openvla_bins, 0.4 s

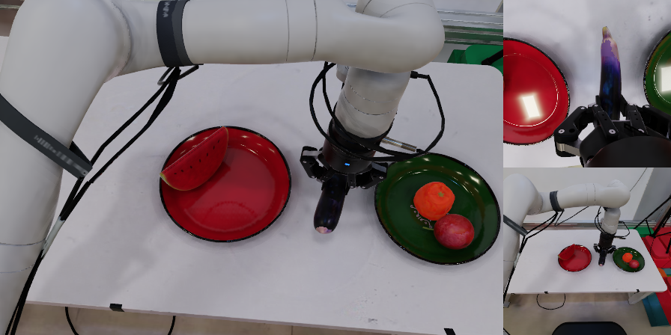R 145 31 810, 0 47 88, 97 21 -11, 35. Camera 801, 0 -50 -87

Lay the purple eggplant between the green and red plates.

128 142 154 128 128 128 0
